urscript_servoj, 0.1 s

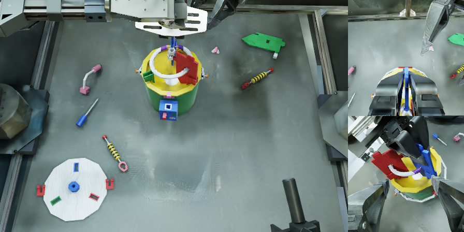R joints -47 22 -4 65 89 -87, 175 -35 228, -71 57 -41, 70 62 -35, 63. L joints 7 17 -11 30 79 -85, 158 24 207, 51 -4 -86, -5 -100 1, 4. Camera -374 3 836, 44 2 -90, 3 -100 -1
servoj([-0.8248, 0.3756, -0.0745, 1.1284, 1.5497, -1.5176]) # right
rq_move(3) # right
servoj([0.1223, 0.3008, -0.2000, 0.5269, 1.3803, -1.4880]) # left
rq_move(238) # left

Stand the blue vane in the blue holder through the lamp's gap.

rq_move(2) # right
servoj([0.1182, 0.3031, -0.1841, 0.5278, 1.3685, -1.4935]) # left
rq_move(255) # left
